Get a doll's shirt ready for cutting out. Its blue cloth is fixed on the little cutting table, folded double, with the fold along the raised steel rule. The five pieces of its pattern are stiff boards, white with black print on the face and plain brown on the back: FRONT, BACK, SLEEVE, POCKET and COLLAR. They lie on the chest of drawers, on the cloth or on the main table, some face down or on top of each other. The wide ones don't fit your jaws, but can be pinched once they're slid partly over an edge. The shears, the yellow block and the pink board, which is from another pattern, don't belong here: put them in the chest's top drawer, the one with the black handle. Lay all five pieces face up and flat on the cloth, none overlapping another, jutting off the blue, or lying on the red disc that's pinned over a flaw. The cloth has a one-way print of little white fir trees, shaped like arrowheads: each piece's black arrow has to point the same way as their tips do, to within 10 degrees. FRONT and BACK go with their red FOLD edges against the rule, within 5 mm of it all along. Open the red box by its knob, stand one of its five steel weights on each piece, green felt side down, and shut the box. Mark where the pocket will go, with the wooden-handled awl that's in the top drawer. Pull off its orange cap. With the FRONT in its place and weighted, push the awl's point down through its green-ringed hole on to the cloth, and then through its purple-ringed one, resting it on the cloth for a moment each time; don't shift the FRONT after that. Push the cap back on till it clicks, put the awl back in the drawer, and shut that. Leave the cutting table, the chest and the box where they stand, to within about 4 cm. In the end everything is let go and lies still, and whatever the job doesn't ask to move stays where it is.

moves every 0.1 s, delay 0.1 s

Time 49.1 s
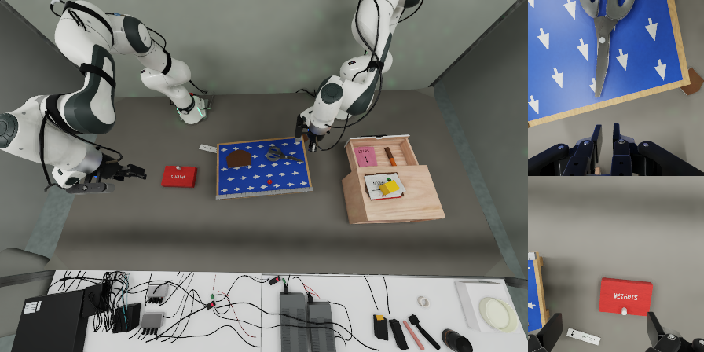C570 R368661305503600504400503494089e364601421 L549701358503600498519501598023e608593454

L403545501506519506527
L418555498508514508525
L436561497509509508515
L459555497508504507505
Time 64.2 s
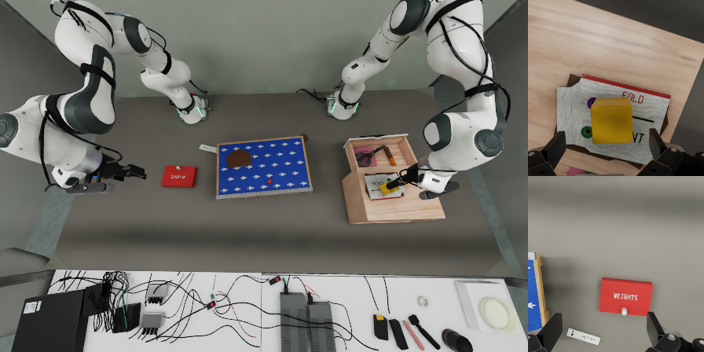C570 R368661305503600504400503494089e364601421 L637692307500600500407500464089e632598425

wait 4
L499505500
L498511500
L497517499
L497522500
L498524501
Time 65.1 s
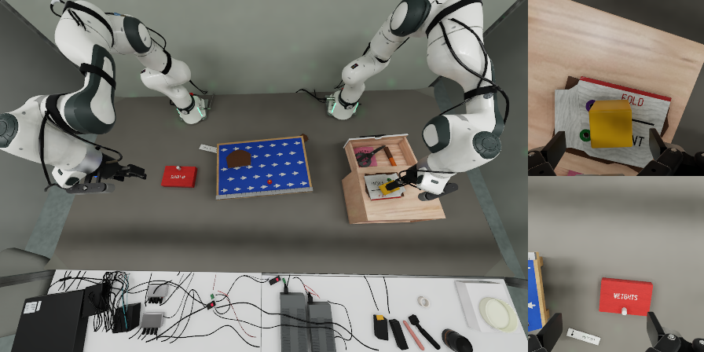C570 R368661305503600504400503494089e364601421 L637694306500600500407500464089e632599424

L499524503
L500521505
L500518505
L500512506500500499480
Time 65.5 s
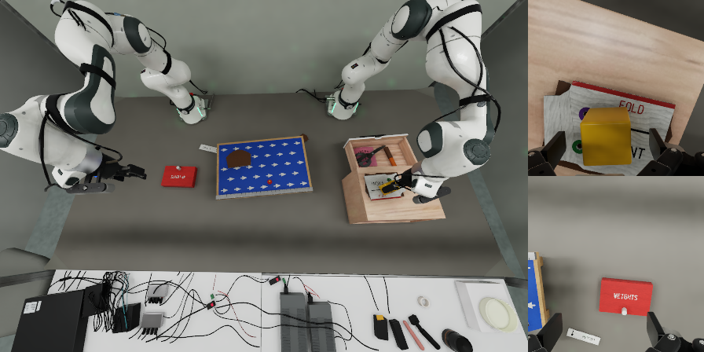C570 R368661305503600504400503494089e364601421 L637701305499600500406499465089e633600422

L500507506500500499480
L500504506500499499474
L500502506500499499491
L500502506500499499486
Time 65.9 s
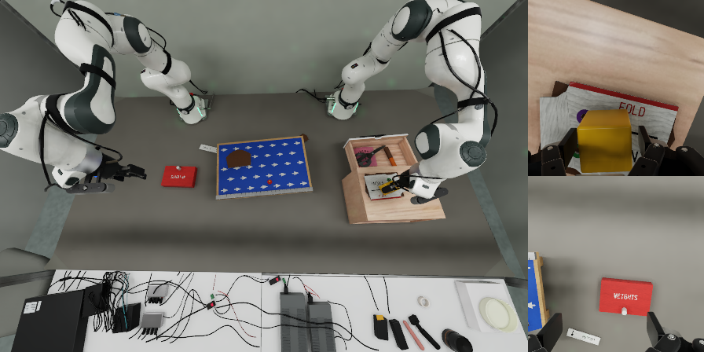C570 R368661305503600504400503494089e364601421 L636702305499600500407499465065e634601421

L501502506500500499493
L501502506500500499487
L501501505500500500493
L501499504500500500460
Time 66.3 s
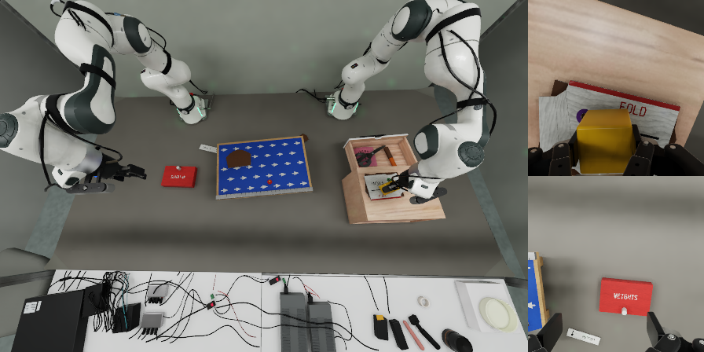C570 R368661305503600504400503494089e364601421 L636703306499600501407500464051e634601421

L500498504500500500460
L500498504500500500460
L500498504500500500460
L500498503
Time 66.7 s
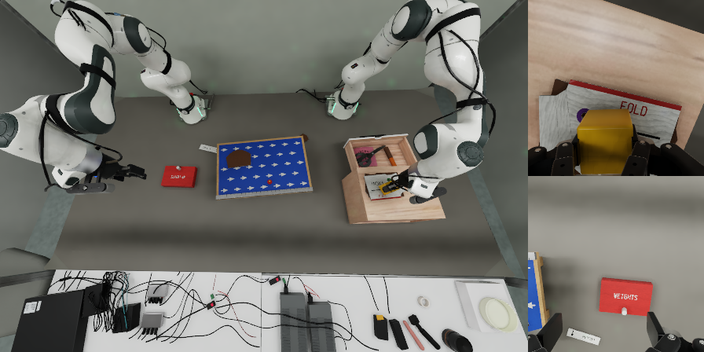C570 R368661305503600504400503494089e364601421 L637703306500600501407500464049e633600421

L500498502
hold
hold
hold
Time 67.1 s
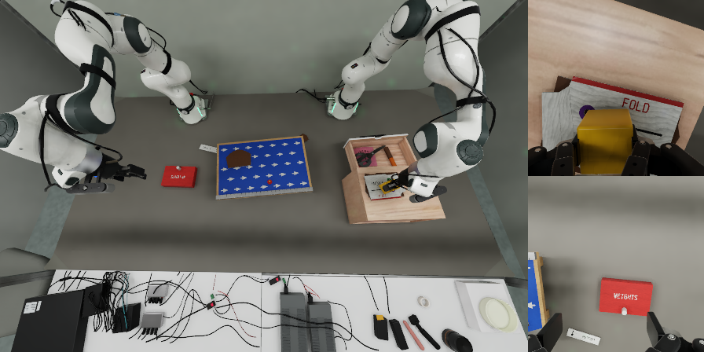C570 R368661305503600504400503494089e364601421 L637703307500600501407501464049e633600422

hold
hold
hold
hold
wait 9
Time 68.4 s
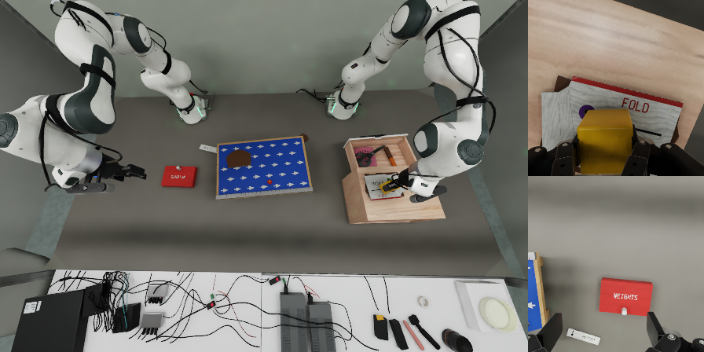C570 R368661305503600504400503494089e364601421 L637703307500600501407500464049e633600422

L499492499
L499484499
L504470510500503500490
L508458523500505499490
L517469551501510499490
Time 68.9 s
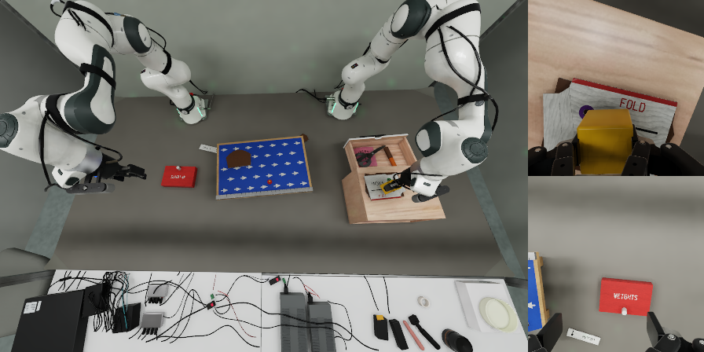C570 R368661305503600504400503494089e364601421 L637699307499600499406499465049e632599424

L524484574501514499490
L529503593502516498490
L532515603501517497490
L530519599500516497490
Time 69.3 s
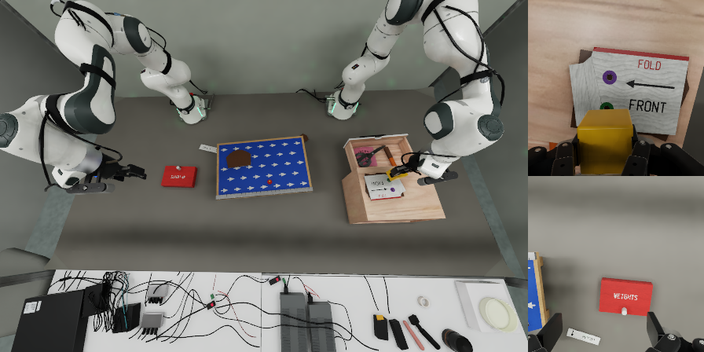C570 R368661305503600504400503494089e364601421 L643694323497600501402498480049e627594437

L526520593499515497490
L518521569499511498490
L511523547499507498490
L504526524499504498490
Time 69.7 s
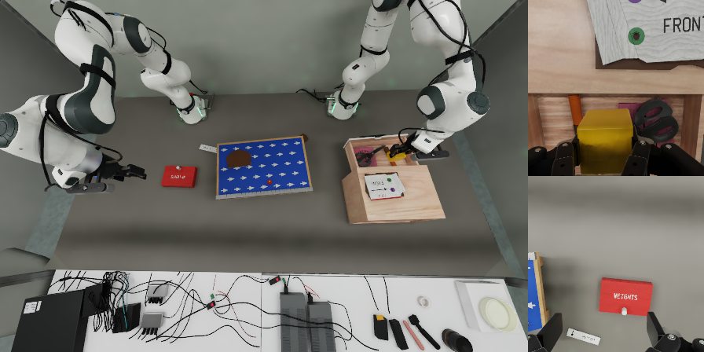C570 R368661305503600504400503494089e364601421 L651700347499600501400499494049e618591453

L500530508
L499533499
L498535494
L498538490
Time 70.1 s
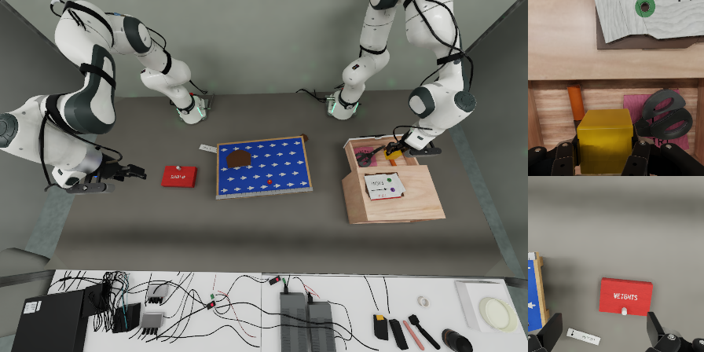C570 R368661305503600504400503494089e364601421 L652707351500600500400500496049e617591455

L498539489
L499536491
L499531493
L500525496
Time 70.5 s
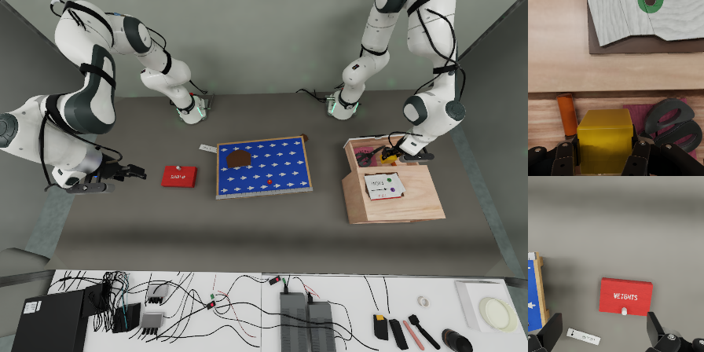C570 R368661305503600504400503494089e364601421 L652716349498600499400498496049e621591450

L500520497
L501516499502501497490
L501514499502501497490
L501512500502501497490
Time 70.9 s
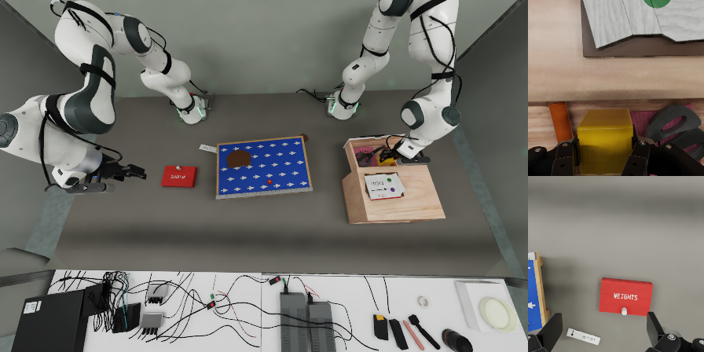C570 R368661305503600504400503494089e364601421 L652721348497600499400497496049e623592447

L501510500501501497490
L501508500501501497490
L501507500502501497490
L501507500502501497490
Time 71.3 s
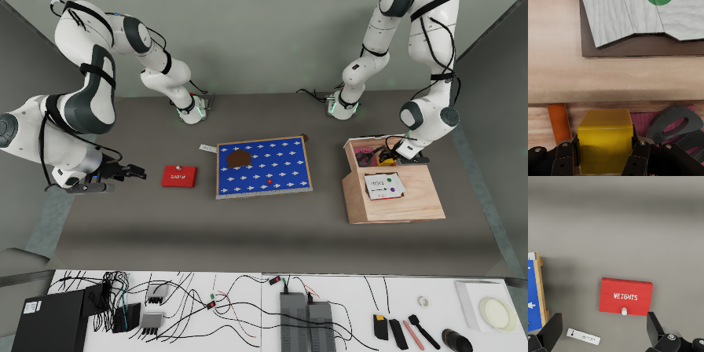C570 R368661305503600504400503494089e364601421 L652722348497600499400497496049e623592446

L501506500502501497490
L500506499502500497490
L499505499
L499503498
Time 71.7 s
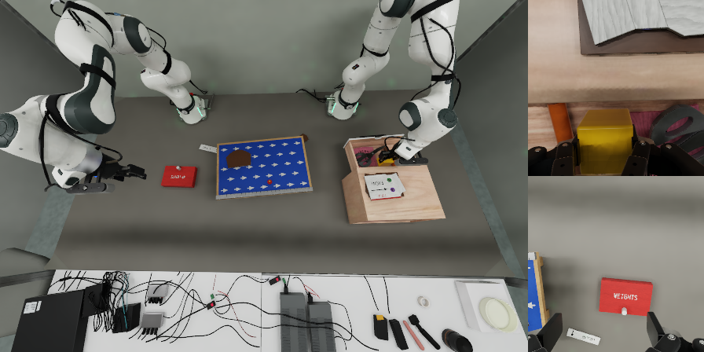C570 R368661305503600504400503494089e364601421 L652723349499600500400499497049e624592445

L500501498
L501499498
L502498498
L501497499
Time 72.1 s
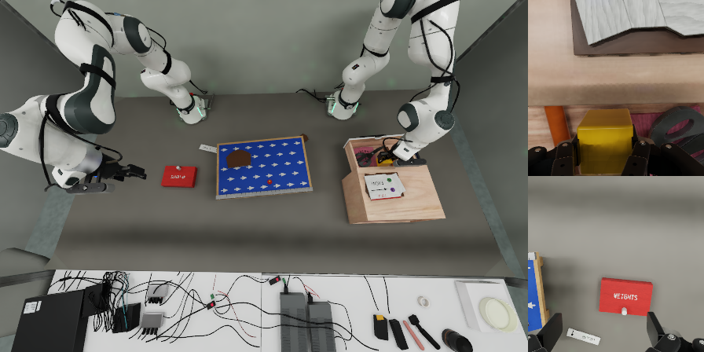C570 R368661305503600504400503494089e364601421 L652724349500600501400500497049e624592445

L501498499
L501498499
L501498500
hold
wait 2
